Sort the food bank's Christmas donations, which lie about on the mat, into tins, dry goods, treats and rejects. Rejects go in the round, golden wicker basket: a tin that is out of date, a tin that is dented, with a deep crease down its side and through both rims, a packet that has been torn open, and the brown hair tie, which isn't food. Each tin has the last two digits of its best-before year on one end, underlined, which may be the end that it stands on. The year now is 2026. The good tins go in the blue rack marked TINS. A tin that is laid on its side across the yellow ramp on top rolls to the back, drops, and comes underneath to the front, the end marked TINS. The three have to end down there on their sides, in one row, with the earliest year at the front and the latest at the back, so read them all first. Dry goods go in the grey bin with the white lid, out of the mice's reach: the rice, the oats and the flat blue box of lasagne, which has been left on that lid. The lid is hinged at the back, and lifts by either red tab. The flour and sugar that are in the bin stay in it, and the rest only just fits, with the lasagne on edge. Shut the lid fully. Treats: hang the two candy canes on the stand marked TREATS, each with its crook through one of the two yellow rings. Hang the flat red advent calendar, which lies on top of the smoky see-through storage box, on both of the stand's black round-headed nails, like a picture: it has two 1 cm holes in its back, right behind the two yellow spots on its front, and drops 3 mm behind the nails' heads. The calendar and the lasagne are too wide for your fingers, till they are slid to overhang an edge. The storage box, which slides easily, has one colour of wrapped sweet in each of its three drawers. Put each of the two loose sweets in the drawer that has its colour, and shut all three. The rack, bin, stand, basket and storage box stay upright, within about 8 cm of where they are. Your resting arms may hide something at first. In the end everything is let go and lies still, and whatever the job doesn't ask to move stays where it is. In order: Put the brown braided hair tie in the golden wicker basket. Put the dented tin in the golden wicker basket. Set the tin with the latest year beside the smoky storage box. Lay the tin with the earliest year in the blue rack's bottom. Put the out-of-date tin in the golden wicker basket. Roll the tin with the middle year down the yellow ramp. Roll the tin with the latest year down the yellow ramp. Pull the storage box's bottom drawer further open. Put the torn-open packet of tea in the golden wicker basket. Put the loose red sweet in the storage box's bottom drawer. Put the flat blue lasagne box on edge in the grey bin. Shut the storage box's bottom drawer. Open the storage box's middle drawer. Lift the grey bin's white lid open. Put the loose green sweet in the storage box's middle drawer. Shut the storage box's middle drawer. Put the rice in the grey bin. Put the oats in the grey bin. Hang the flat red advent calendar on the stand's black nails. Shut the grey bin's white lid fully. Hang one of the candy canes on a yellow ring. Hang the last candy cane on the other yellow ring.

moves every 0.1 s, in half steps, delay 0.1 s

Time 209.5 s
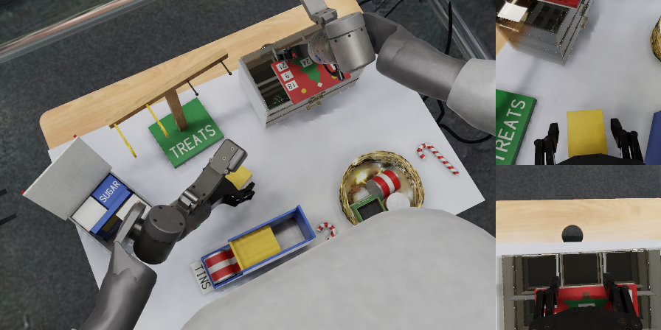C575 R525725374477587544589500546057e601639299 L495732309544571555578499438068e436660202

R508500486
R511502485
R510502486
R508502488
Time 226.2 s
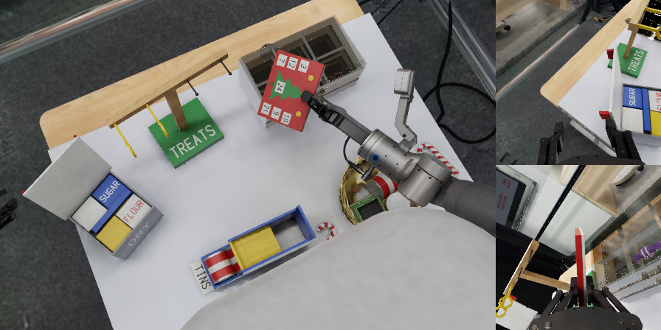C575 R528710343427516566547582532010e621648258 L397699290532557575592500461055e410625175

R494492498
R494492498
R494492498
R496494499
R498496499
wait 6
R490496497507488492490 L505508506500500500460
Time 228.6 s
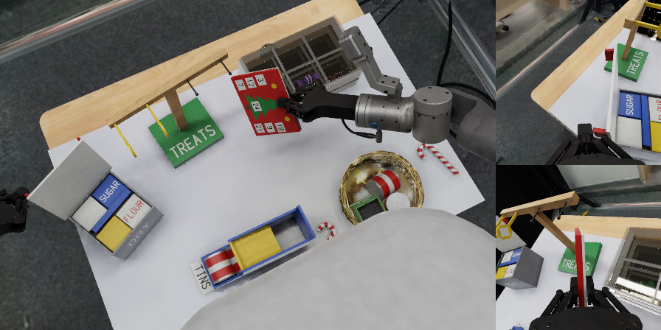C575 R515706337411539524541548578010e624637277 L407705293531557576593500462000e412630176

R487490502510482488491 L543492469
R485496495512476483491 L551490463
R487492502508484488491 L543494469
R487490502508484488491 L543504467
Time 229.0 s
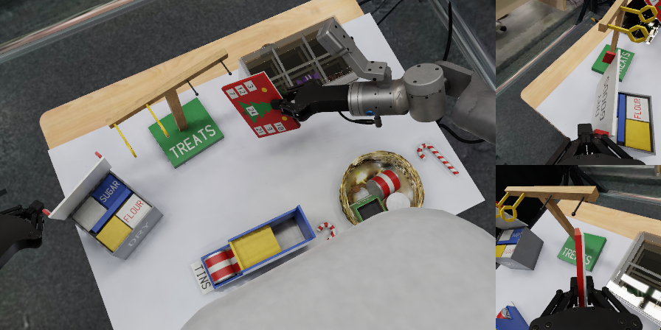C575 R512705337412546514534538586010e623635282 L415703287531557576592500462000e411622170

R485496495512476483491 L549508463
R487490502509484490491 L541508469
R484490504510484488491 L541518469
R485496495510476482491 L546528466
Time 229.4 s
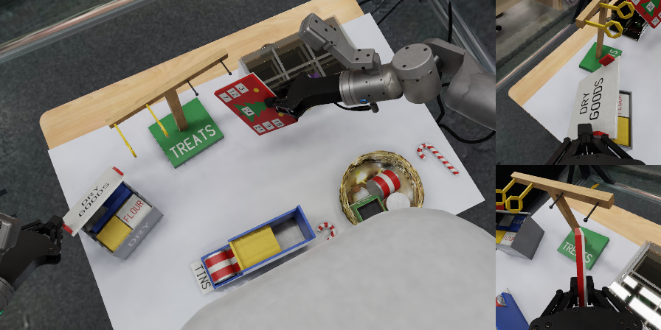C575 R509705336416554506525530592010e621634286 L422704281531557576592501462000e410617167

R484488499507484490491 L540526471
R483488501510484488491 L535532473
R483496495512476483491 L535542473
R481488500509482490491 L532536476
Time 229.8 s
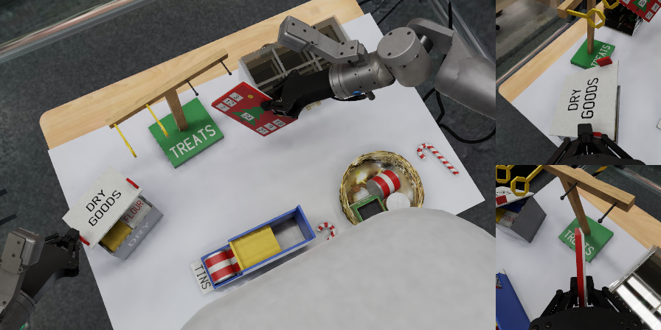C575 R507704334422563497514522597010e618633290 L429710276531557576592501461000e411618165

R482490503510484488491 L523542480
R487498496510478482491 L520552481
R484490499507484490491 L518544482
R482490503510482488491 L506518494
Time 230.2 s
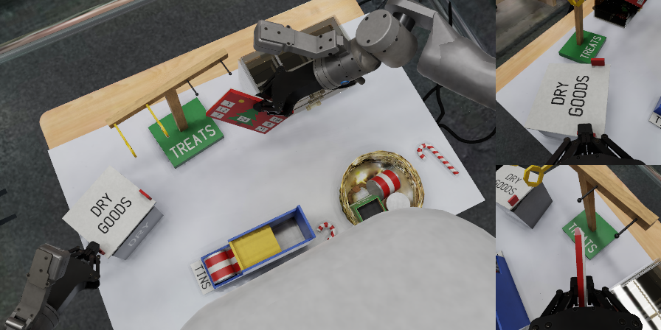C575 R504703333429570491502515599010e613632296 L435719272532557576592500461000e414623164

R486496498512476481491
R475488499514472481491e456498535
R477488501515472479491e453496536
R475490499512472481491
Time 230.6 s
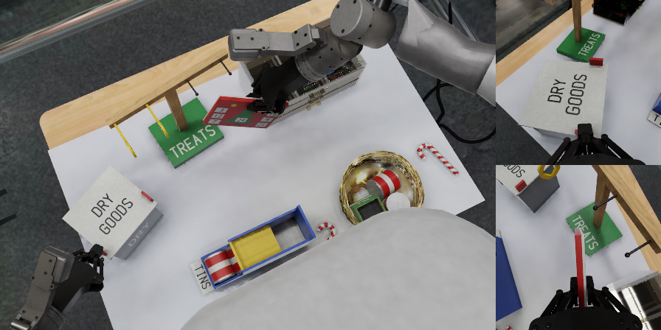C575 R501702332442580486486507599010e607631301 L435720272532557576592500461000e415625164

R475488499512472481491
R477490499515472479491
R477490501515472479491
R485494502508484488491
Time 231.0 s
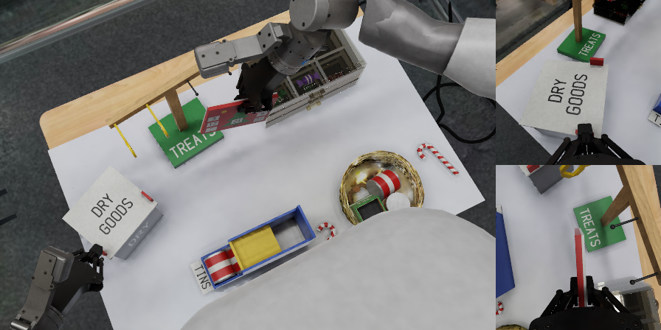C575 R497701331457589483466502594010e597628308 L435720272532557576592500461000e415625164

R486494504507486490491
R493498502508484486491
R485492500510482486491
R487494502510484486491
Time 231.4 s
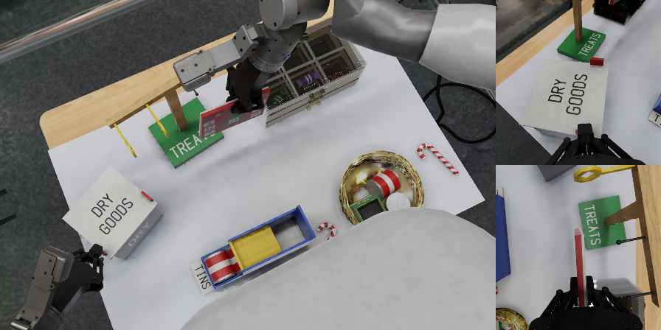C575 R494700330468593483455500589010e589625313 L435720272532557576592500461000e415625164

R487496502508484486491
R487494502508482486491e457460524
R491496503507488492491e471462520
R497496510505496497491
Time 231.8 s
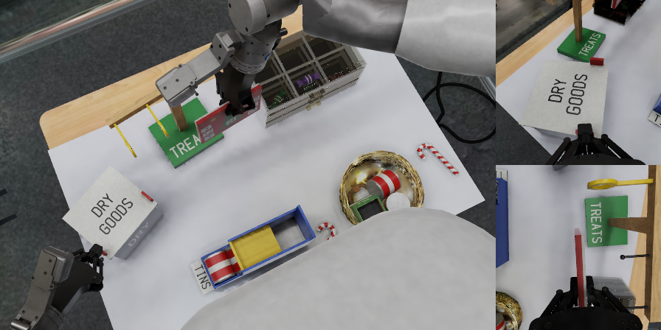C575 R491699329478596485444500583010e582621316 L435720272532557576592500461000e415625164

R502500507
R501500504
R501500504
R501500504
R501500504
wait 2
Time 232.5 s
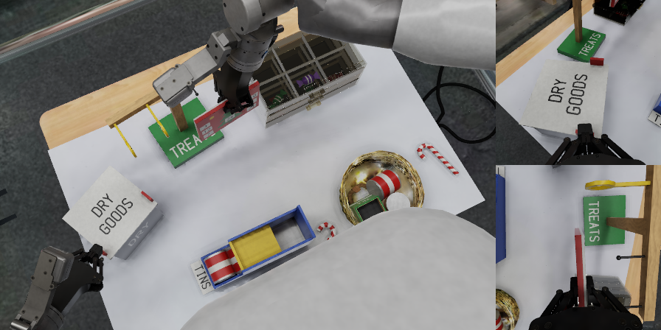C575 R491699330479597486444500583010e581619317 L435720272532557576592500461000e415625164

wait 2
L500504500
L500508500
L500510500
L500510500
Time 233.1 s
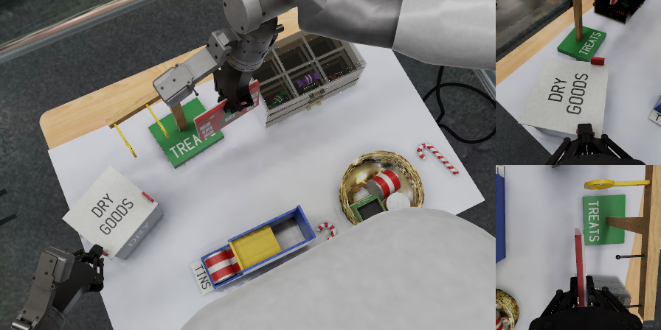C575 R491699330479597486444500583010e581619317 L435721272531557576592500462000e415625164

L500512500
L501516498
L500500500500500500500
L500500500
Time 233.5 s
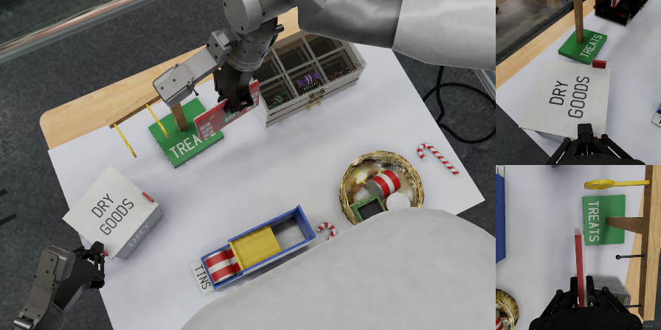C575 R491699330479597486444500583010e581619317 L435721273532555577592501461000e416627164

hold
hold
hold
hold
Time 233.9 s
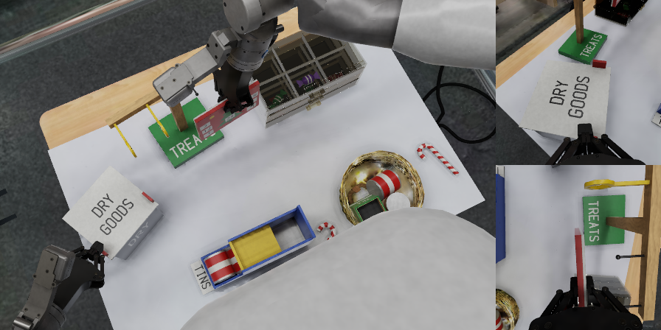C575 R491699330479597486444500583010e580619317 L435721273532556577592501462000e415626164

R499500504 L500472494502500501500
R496500507 L498442487504500501500
R493500508 L498426487506500502500
R493500508 L525458514516496503500
R493500508e489480507 L549488538524494505500
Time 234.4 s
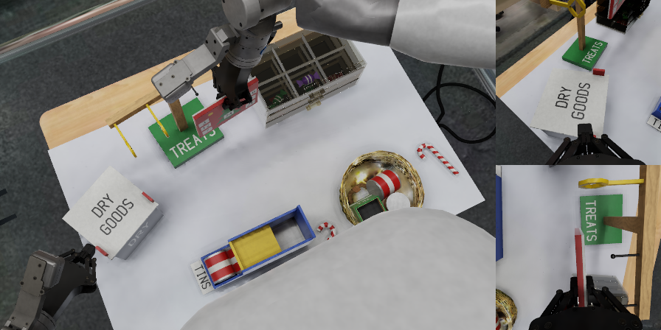C575 R490699332479597486444499583010e579618317 L434712272529554579593504463000e413619164

R494500506e491478508 L553500539523492501500
R496498513 L547498544525492501500
R495500511 L550504549526490504500
R494500506 L547506544522492503500
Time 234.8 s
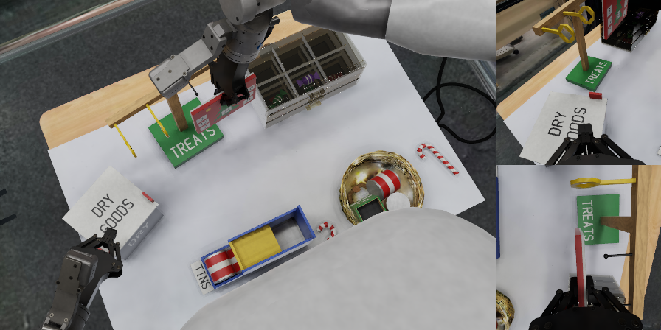C575 R489699334479597486444499583010e578616318 L444712280523541588594513469000e419630162

R494500506 L545504545524492503500
R493500508e490484505 L546504549528490504500
R494500506e490482505 L545506543523492501500
R495498511 L543508543522492503500
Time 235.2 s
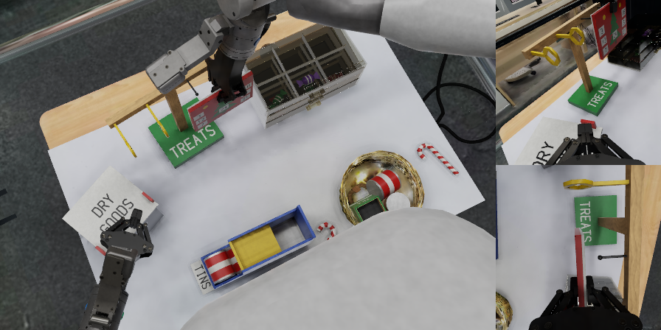C575 R488699335479597486444500583010e576615319 L454714289517526595595521477000e430645164

R493500510499498502491 L546506549525490506500
R493500508 L547508544522492503500
L543506543522492503500
L541506544524490503500
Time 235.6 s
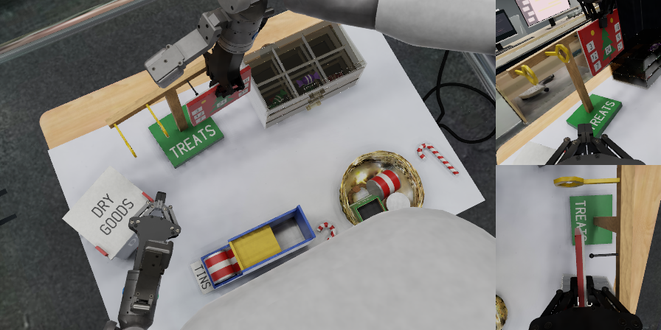C575 R487699337478597486443499582010e574613319 L463715297511511599595528486000e442656171

Re497484503 L543508543522492503500
Re496482505 L523506526512496502500
R503500503 L517504520510496501500
L517500520512496502500
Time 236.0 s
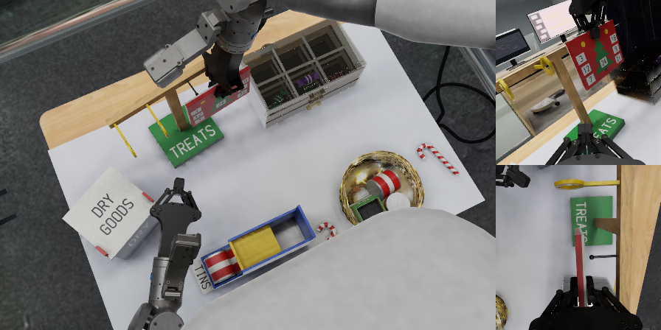C575 R487699337478596485443500582010e574611320 L469716304507498600595532494000e452664179

L523502522510496501500
L515502519510496501500
L512500514508498500500
L511502512506498500500
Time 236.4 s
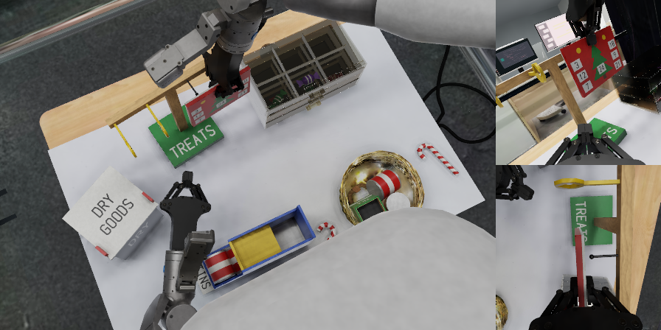C575 R487699337478596486443499582010e574611320 L473717307504492600594533499000e457666185

L509500511506498500500
Re497486503 L511500512506498500500
Re495486503 L509498511506498502500
R501498504 L508498509
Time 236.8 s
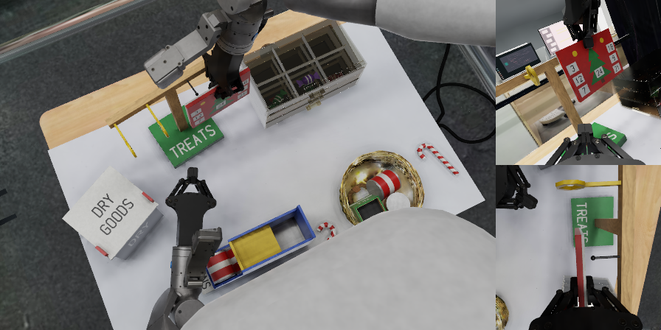C575 R487699337478596485444500583010e573610320 L475718309503488599594534501000e460668189

L503498505
hold
hold
L499496502
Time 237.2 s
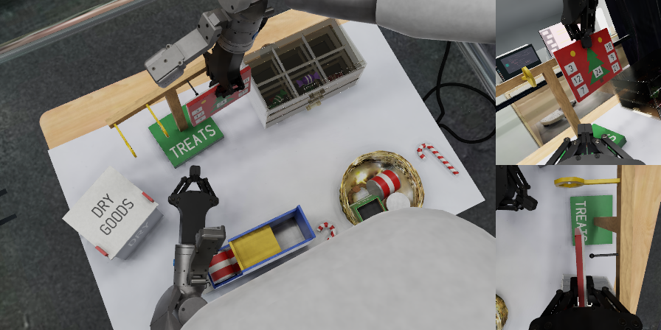C575 R487699337478596486443499582010e573609320 L476718310503487599594535502000e461668190

L499496502
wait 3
R498502501
R493502504501502498491
R495502503
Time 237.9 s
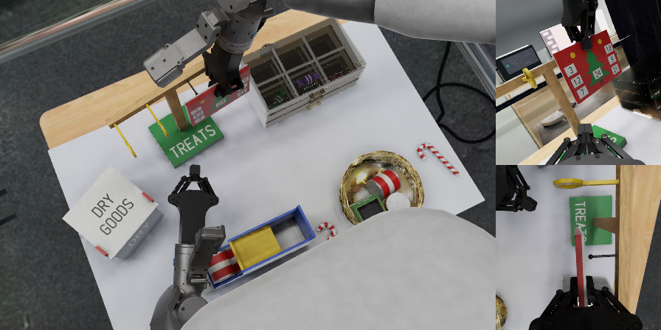C575 R487699337478597486443499582010e573609320 L476717310503487599594534502000e461668190

hold
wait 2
R501500502
R501500504
R498500508
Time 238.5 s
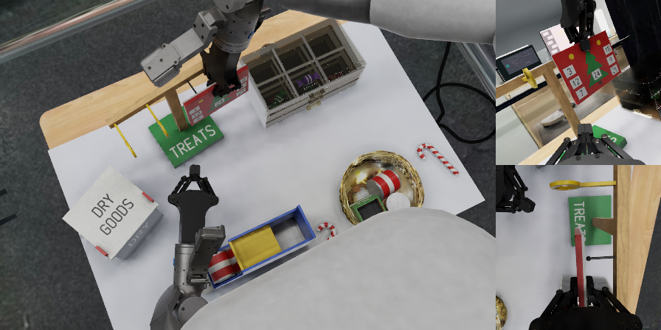C575 R486699338479597486444500583010e572610320 L476717310503487599594534502000e461668190

R494500506
R493500508
R493500508
R496500505
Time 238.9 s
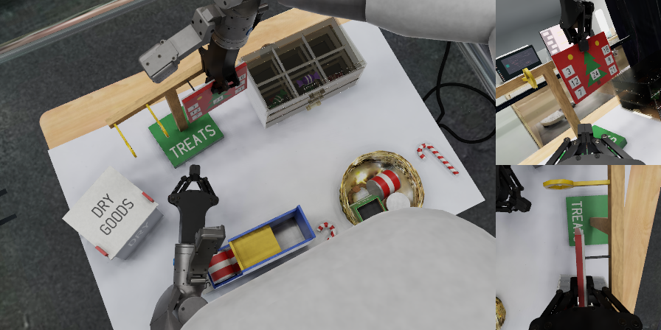C575 R485699339479597486444500583010e570610320 L476717310503487599594534502000e461668190

hold
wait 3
R498500499
R498504499
R498506499
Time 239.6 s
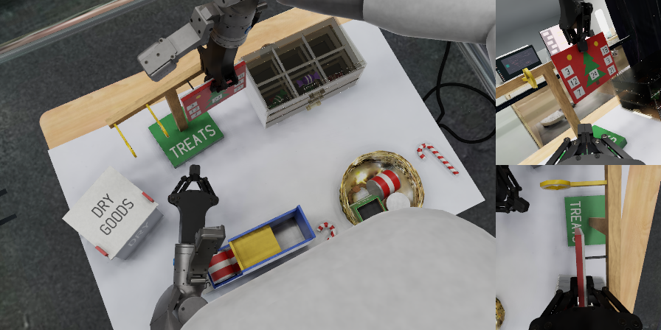C575 R485699340479597486444500583010e570610320 L476717310503487599594534502000e461668190

R500506500
R500504500
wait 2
R500502500499500502514
R500502500499500502512
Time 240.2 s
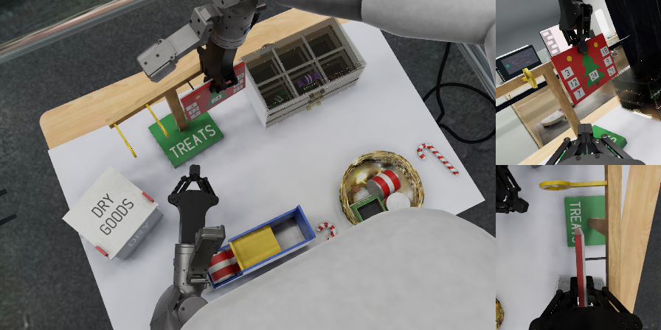C575 R485699340479597486444500583010e569610320 L476717310503487599594534502000e461668190

R502500501498500499510
hold
hold
hold
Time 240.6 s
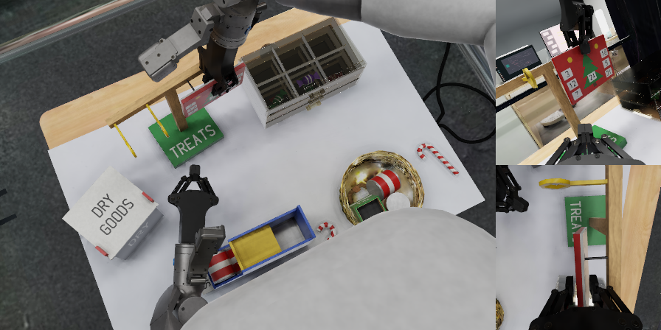C575 R485700340479597485444500583021e569610320 L476717310503487599594534502000e461668190

hold
hold
hold
R505472504 L488470465499500498500
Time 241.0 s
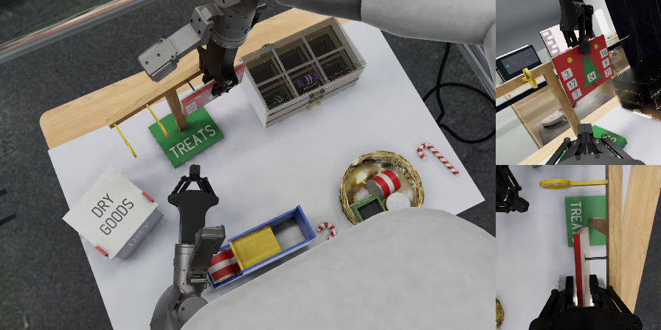C575 R485700340479597485444500583021e570610320 L476717310503487599594534502000e460668189

R512444508 L475438432
R517440512502504501500 L456454432493506496500
R520450510 L443478455488510492500
R524458505500504500500 L430486468488510492500
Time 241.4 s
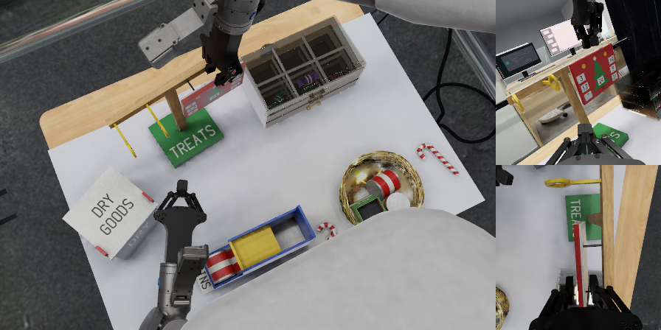C575 R487691341479597485445500583021e573606321 L470710300505490599595531499000e452663177

R515472505 L456490478493506496500
R534494498501512498500e534482500 L456494480493506496500
R558512488499520496500e553486497 L446496477488510492500
R576520490500522492500 L428496474487510494500
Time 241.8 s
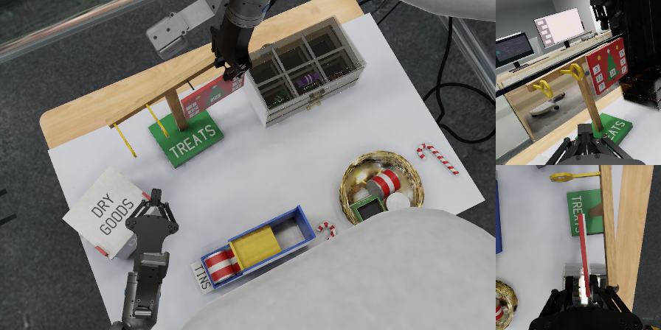C575 R493687341478597487450501587021e579602321 L459709296509497600597525492000e442657171

R554514489500516494500 L453494483493508496500
R550514486499516496500 L453494483491508495500
R561518485497520495500 L441494482490510493500
R574522485498524493500 L427494478487510494500
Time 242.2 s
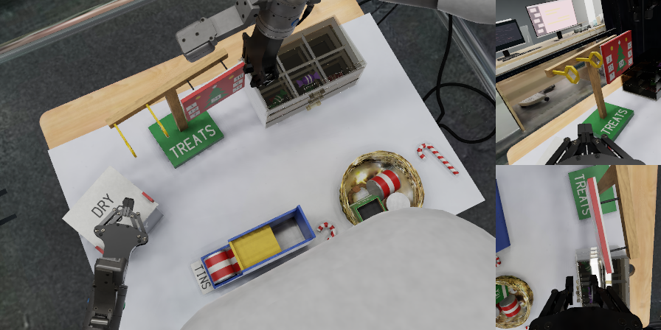C575 R505690339481598489462503593021e589602319 L448708291515504599597518484000e432649169

R550514488499516496500 L450496485492508498500
R550514486499516498500 L452496485492508498500
R560516487499520496500 L441496480488508492500
R574522483498524493500 L426498475485510493500
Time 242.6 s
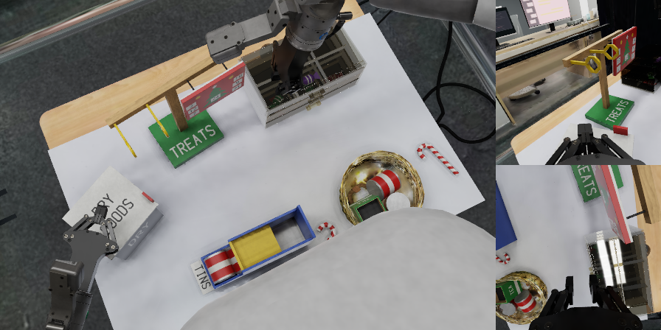C575 R516693337482598492476504597021e598603316 L437708288521510597597511478000e424642168

R548514485499516496500 L448498484490508497500
R550514486499516496500 L446498486490506497500
R560516487497520495500 L439498479488508492500
R576522485498524493500 L423498477487510494500
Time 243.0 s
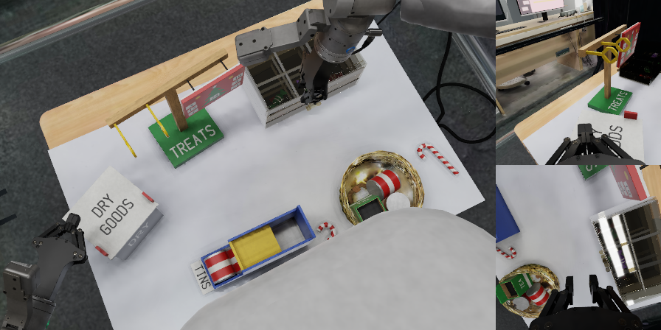C575 R527696335485599493489505599021e607604312 L425707284528516595596503472000e419636169

R552516489499516496500 L446498486492508498500
R550518486499516496500 L472498496
R559520485499520496500 L494498498
R574526483498524493500
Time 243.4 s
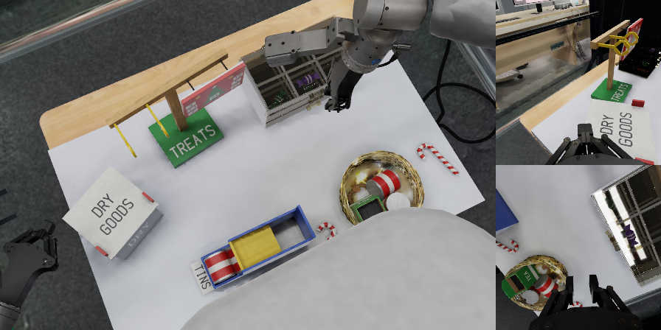C575 R538699333487599495503506600021e615605307 L417707281532520593595500468000e416633170

R550518486497516495500
R550522488499516496500
R558528488499520496500
R574534483498522493500
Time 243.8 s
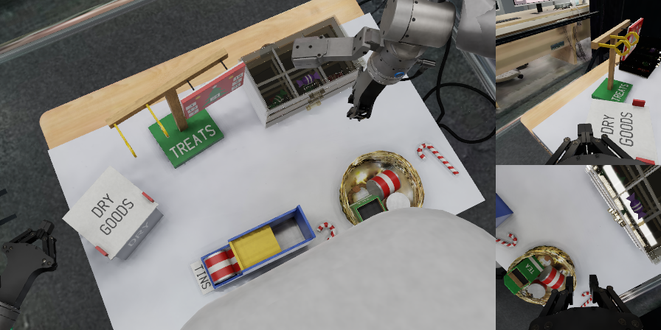C575 R549704331489599495517506598021e621605302 L417707281532520593595500468000e416633170

R548522485498514493500
R546524487499514496500
R554532487499518496500
R570540484498522493500
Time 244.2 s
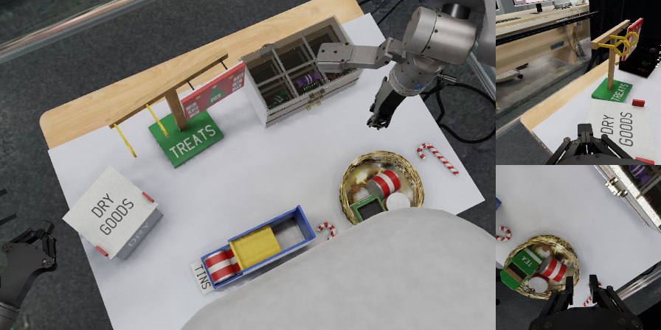C575 R560709329492600496529506596021e626604297 L417707281532520593595500468000e416633170

R547528489499514496500
R549528490500514494500
R558534488500518494500
R571540486498522493500
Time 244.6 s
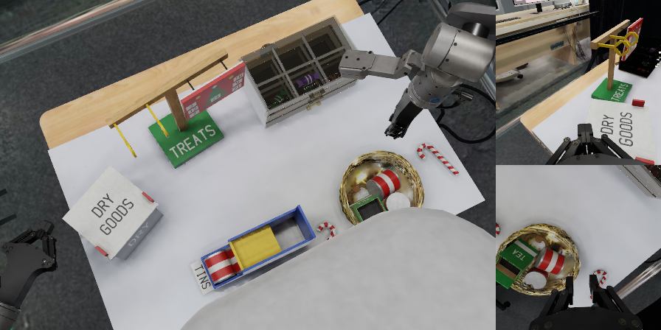C575 R569715327494600497540505591021e629604294 L417707281532520593595500467000e416633170

R552528489497516495500
R552528489498514493500
R558534486500518494500
R572542482498522493500
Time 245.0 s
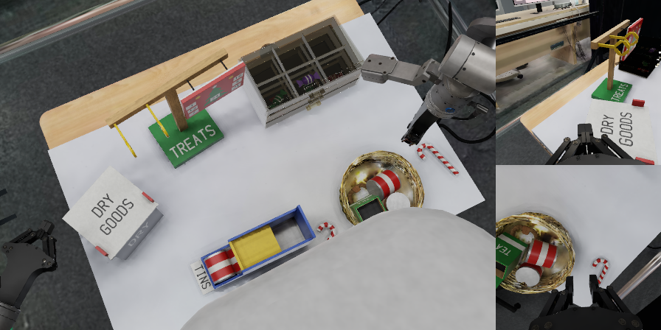C575 R579721325497600496551505586021e631603292 L417707281532520593595500467000e416633170

R552528487497514495500
R552528489498514493500
R558534488500520494500
R570538484499520491500
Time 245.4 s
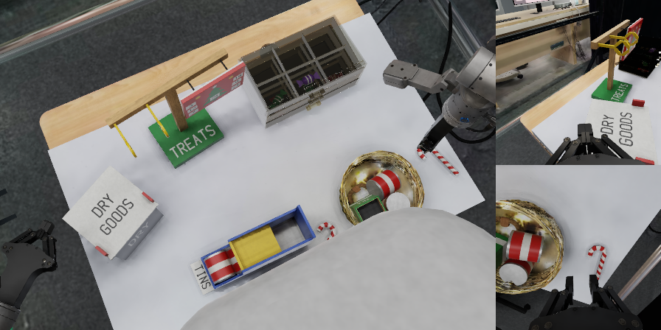C575 R589728323499600496562504579021e632603290 L417707281532520593595500467000e416633170

R554528487498514493500
R543522488499512496500
R538522491499512496500
R539520489499510496500
